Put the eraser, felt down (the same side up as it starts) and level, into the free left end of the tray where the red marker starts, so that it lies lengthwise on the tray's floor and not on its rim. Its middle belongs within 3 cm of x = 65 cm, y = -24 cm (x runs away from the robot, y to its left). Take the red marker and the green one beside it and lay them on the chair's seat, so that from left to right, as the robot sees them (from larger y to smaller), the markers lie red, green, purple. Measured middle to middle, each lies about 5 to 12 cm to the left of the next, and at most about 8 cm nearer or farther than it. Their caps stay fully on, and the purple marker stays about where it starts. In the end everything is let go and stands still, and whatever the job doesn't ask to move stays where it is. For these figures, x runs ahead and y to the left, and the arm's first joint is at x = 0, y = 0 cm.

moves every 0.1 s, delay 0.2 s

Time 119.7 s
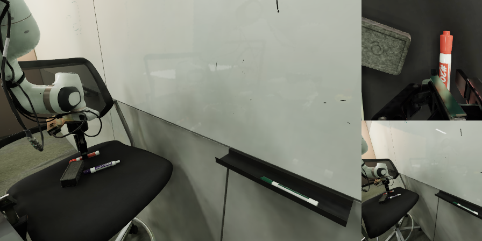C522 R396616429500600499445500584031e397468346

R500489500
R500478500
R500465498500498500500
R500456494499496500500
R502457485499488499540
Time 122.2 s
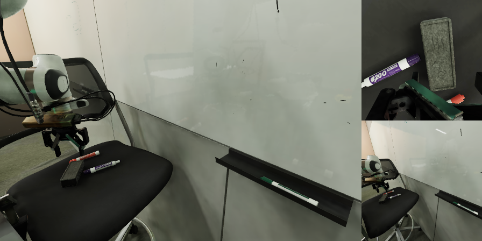C522 R399600400500600497401500488079e408443332

R501498495503489500500
R500498498503493501500
R501498501503496501500
R501498503503498501500
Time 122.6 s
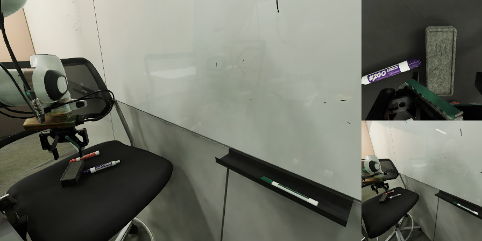C522 R399600397501600497402500478079e409443331

R501498504503499500500
R500498505503500500500
R500498505503500500500
R500499504
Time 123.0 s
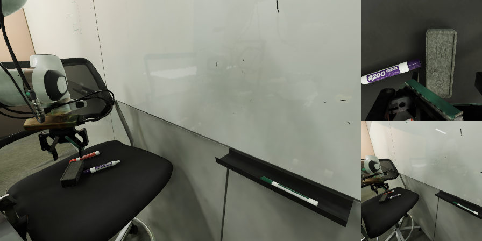C522 R400599397500600497403500477079e409442331

R501499502
hold
R502500500
R502500500
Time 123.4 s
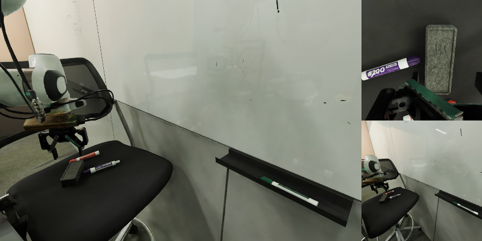C522 R399599398500600499403500476079e409442331

hold
hold
hold
hold
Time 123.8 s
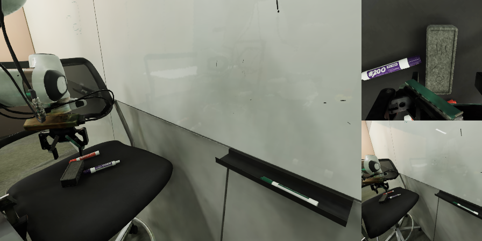C522 R400599398500600499403500477079e410442331

hold
hold
R500511498
R500520497
